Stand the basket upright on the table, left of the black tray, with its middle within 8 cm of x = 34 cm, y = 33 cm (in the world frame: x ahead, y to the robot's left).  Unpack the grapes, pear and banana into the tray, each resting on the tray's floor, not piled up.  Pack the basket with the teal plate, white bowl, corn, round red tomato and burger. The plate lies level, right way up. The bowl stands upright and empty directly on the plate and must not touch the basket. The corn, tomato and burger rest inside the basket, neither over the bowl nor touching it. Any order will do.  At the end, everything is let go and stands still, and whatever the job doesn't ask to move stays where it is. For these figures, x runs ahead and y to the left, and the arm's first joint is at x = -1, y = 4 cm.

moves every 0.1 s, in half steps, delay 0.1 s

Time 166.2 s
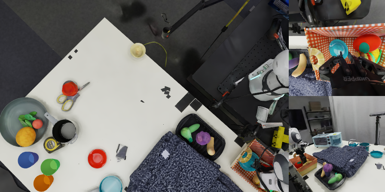C582 R640797201492599510572513432028e644637259

R499414515496494499500
R499404520496494499500
R495400521496494501500
R494426524497494503500
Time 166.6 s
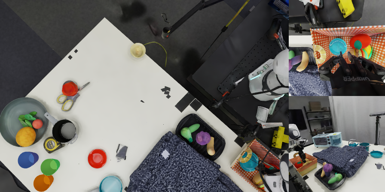C582 R641788199494599508573510432028e646633266

R492452526
R492474526
R494488524
R495492521
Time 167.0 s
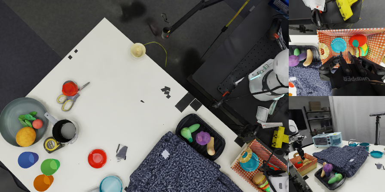C582 R641781200492599508573511433028e649630273

R494492519
R493492517
R493492517
R493492517
R493492515
R493492515
R494490513
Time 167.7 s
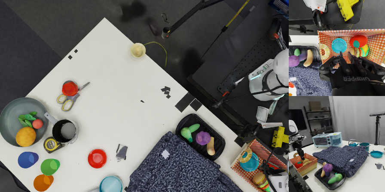C582 R641782201492599508573511433028e649630274

R497490510
R497492510
R497492510
R497492510
R497492510
R497492510
R497492510
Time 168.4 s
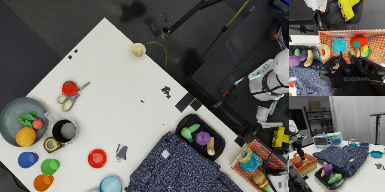C582 R641781201492599508574511433028e650630274

R496492508
R498494505
hold
hold
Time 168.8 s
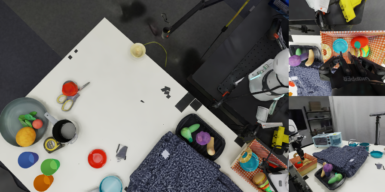C582 R640780203492599508574511434028e650629276

R501502497
R501504496
R501504496
R501504496
R501482496
R502460495499502498500
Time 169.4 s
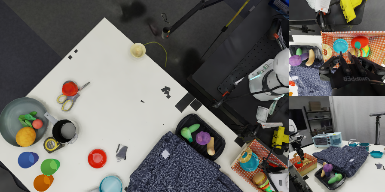C582 R640780203492599507574511434028e651629277

R491442503501500496500
R479430518
R447436547505500496540
R420446572507500495540
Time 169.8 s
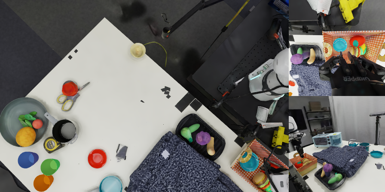C582 R640775202494600506574508434028e653628281

R389466600509502495540
R372480617510502492540
R366494623509502490540
R365502626509502490531
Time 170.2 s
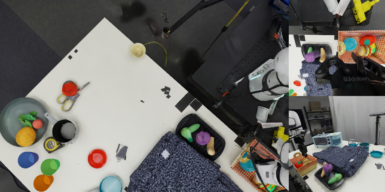C582 R623769215497600509574508434061e654626293

R367506625509500490522
R365508626509500490514
R362510624512498491505
R360512625512498491500
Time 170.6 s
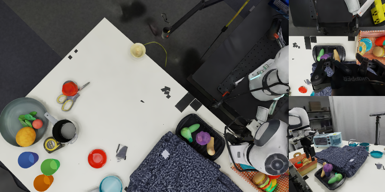C582 R603770233503599511574505433088e652626297

R358516626514498491500
R356520625516498490500
R349522623516498490500
R345526624517498489500
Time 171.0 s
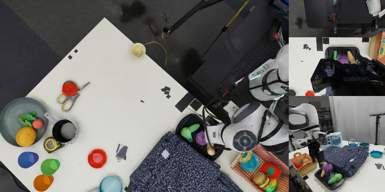C582 R585772251507599512574503433088e647626297

R344528627517498489500
R343530631519498489500
R342532634521498488500
R343534636521498486500
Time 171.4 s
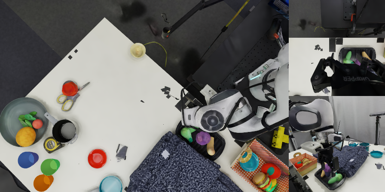C582 R565774268511598514574502432088e637628293

R343536636521498486500
R345540637519500487500
R347542636518500485500
R347544636518500485500
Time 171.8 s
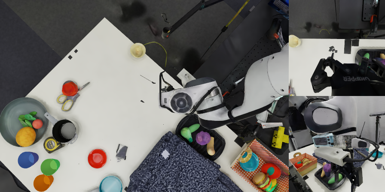C582 R547776285514597519574502433088e624632288

R347544636517500483500
R348546638515500484500
R350548637515500484500
R351548639515500484500
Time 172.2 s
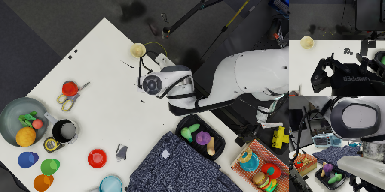C582 R528780304519596523574501433088e608642285

R350550637515500484500
R351554635515500484500
R360556623515500484500
R370560611514500486500
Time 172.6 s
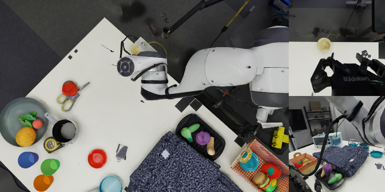C582 R509784324523594526574500432088e592656288

R392562584512500487500
R412562564511500490500
R441550536509500490500
R460536519508498493500
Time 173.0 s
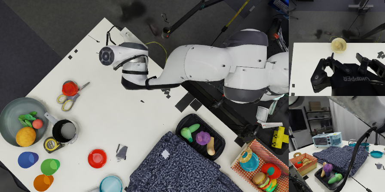C582 R494791339528592529573500432088e580674294

R475522507506498494500
R485514501505500496500
R490510502505500496500
R495510504505500496500
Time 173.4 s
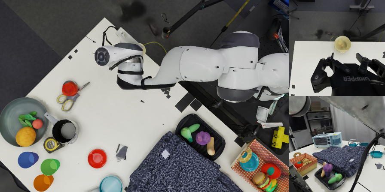C582 R490793340528591530574500433088e577680295

R497512503504500494500
R499514504504500494500
R498514505504502494500
R498514505505502496500
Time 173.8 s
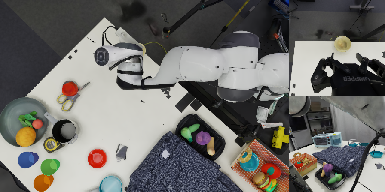C582 R490792340528591530574500433088e577680295

R497514503505500496500
R497516503505500496500
R497516503505500496500
R497514503505500496500
R497514503505500496500
R497514503505500496500
R497514503505500496500
R497514503505500496500
R498514505505500496500
R498510505505500496500
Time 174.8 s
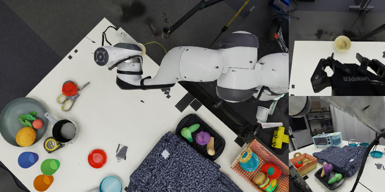C582 R490793340529591530574499433088e577681295

R498506505
R498500507
R498496507
R500494506
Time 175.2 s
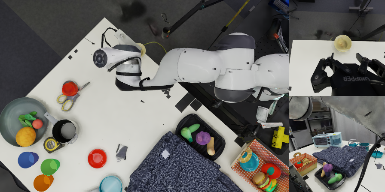C582 R490795340530590531574498433088e576684295

R500492506
R502492506
R502494506
R502494506
R502494506
R502514510
R502536512
R507550519
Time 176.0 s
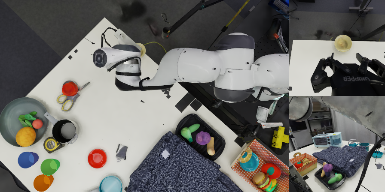C582 R490796340530590531574498433088e576685295

R508558523
R508546527
R506530528502502506500
R508514527503500508500
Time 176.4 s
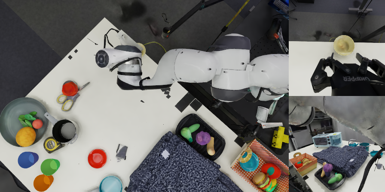C582 R493803343533589532574497433088e575688296

R510502526503500508500
R517498524502500506500
R524494525
R529490526
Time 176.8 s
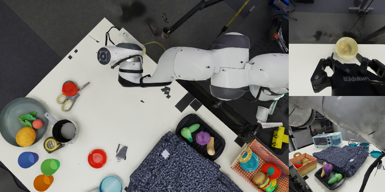C582 R493805346532589531573498432088e574689298

R531486527
R534482528
R536480529
R530480523
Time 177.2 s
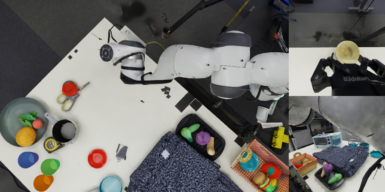C582 R496806350532590531572498431088e575688299

R524480515503496503500
R518482508503496503460
R515482507503496503460
R513482506503494503460
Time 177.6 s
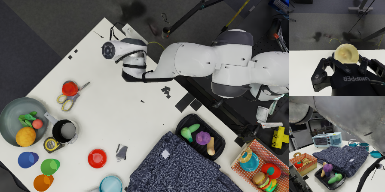C582 R498806351532590531572498431085e575686299

R513484506503494503460
R513484506503494503460
R513484506503496503460
R513484506503496503490
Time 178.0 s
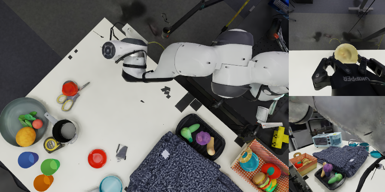C582 R498806351532590531572498431080e575686299

R513484506503496503490
R513484506503496503490
R513484506503496503490
R518486502
R523494500
R528504501
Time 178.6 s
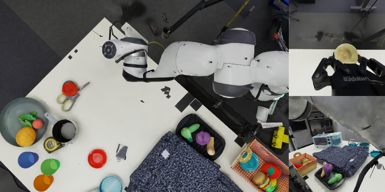C582 R496803352529590532574501432080e576683299

R529512502
R527518505
R525518506
R524516506
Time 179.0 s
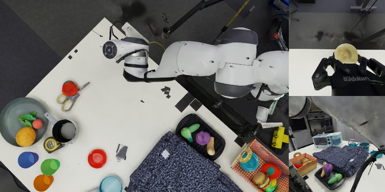C582 R496802351528590532574501433080e576682298

R523516504
R523516504
R521514505
R517510505
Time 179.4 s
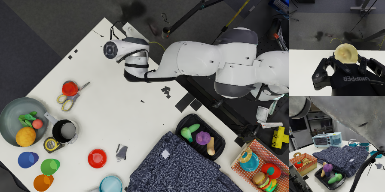C582 R497803352529590532574500433080e576682298

R514510503
R512508504
R512508504
R512508504
R512508504
R512508504
R512508504
R510506503
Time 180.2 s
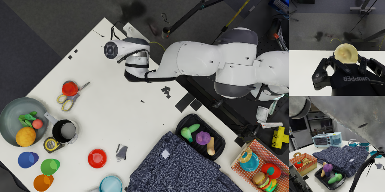C582 R498803352530590532574500433080e576682298

R505504502
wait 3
R496506495
R490508491
R486510486
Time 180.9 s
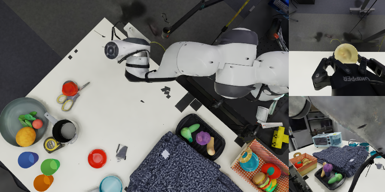C582 R499804352530590532574499433080e576682298

R483512483
R479514482
R477518483
R478518487
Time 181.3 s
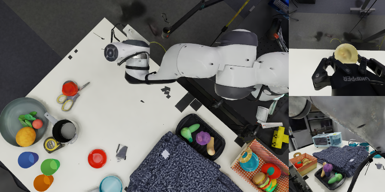C582 R498804350530590533575500434080e576682297

R482516492
R485516495
R488512496
R488512496500506500514
